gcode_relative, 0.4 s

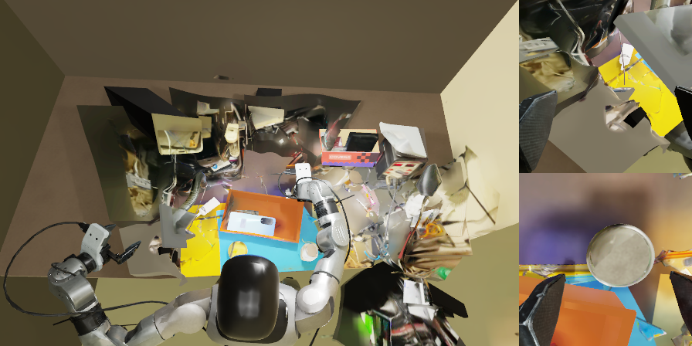R 383 -134 57, 32 3 -95, 9 -100 0, 76. L 160 348 261, 70 -42 -58, -48 -88 5, 82. Camera -12 -14 1113, 40 2 -92, 5 -100 0

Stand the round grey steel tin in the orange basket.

T1 G91 G1 X0.8 Y-2.1 Z-7.2 A-0.3 B-0.1 C-1.5 S77.6
